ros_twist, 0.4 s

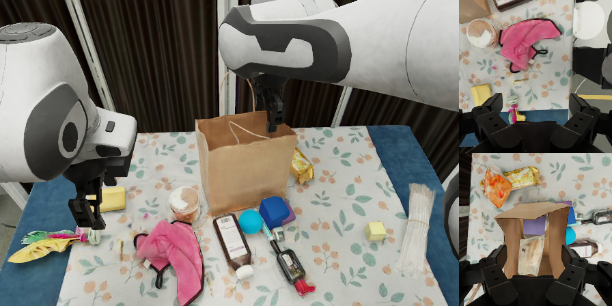R 550 -49 288, 0 0 -100, -97 -23 -1, 71. L 325 253 290, -3 0 -100, -100 -1 3, 85. Camera -9 29 818, 65 0 -76, 0 -100 0

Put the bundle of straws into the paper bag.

right_twist: {linear: {x: -0.092, y: -0.175, z: -0.005}, angular: {x: -0.01, y: 0.00, z: 0.14}}
right_gripper: {position: 0.070}
left_twist: {linear: {x: 0.000, y: 0.000, z: 0.000}, angular: {x: 0.00, y: 0.00, z: 0.00}}
left_gripper: {position: 0.085}
